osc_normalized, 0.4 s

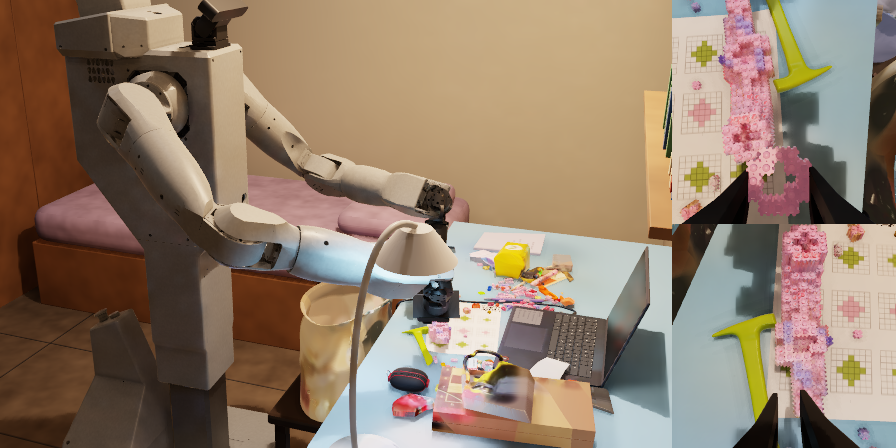R 668 -72 83, -13 65 -75, 97 22 3, 14. L 627 91 99, 4 -53 -85, -100 -9 0, 35. Base. Camera 944 -1680 905, -29 89 -34, 95 31 0

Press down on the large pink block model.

[-0.008, 0.258, -0.047, 0.181, 0.064, -0.101, 0.86, 0.000, 0.000, 0.000, 0.000, 0.000, 0.000, 0.33, 0.000, 0.000, 0.000]
